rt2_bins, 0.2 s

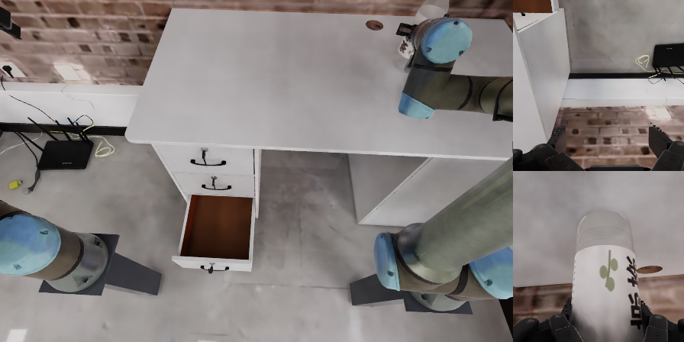R 613 -446 101, 83 -30 -47, 34 94 0, 64. L 373 540 228, 48 1 -87, -2 100 1, 88. Camera -112 -15 560, 49 2 -87, 5 -100 0

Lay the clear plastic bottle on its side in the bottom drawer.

0 128 128 130 128 128 128 186 128 128 128 128 128 128 0
